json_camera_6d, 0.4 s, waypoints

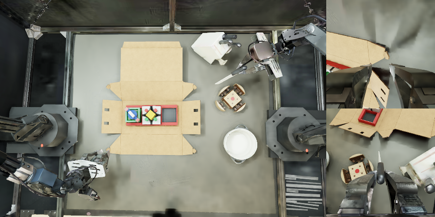R 269 -133 727, -59 30 74, -34 -93 11, 13. L -223 168 801, 35 -27 90, -93 5 37, 27. Camera 860, -3 -10 -99
{"right": {"position": [0.269, -0.133, 0.727], "rotation": [-0.728, 0.190, -0.659, -0.341, -0.934, 0.108], "gripper": 0.013}, "left": {"position": [-0.223, 0.168, 0.801], "rotation": [0.142, 0.961, 0.237, -0.927, 0.045, 0.372], "gripper": 0.027}}

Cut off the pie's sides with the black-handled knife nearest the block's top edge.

{"right": {"position": [0.276, -0.156, 0.746], "rotation": [-0.598, -0.092, -0.796, -0.202, -0.944, 0.261], "gripper": 0.000}, "left": {"position": [-0.223, 0.168, 0.801], "rotation": [0.149, 0.960, 0.237, -0.929, 0.054, 0.366], "gripper": 0.028}}
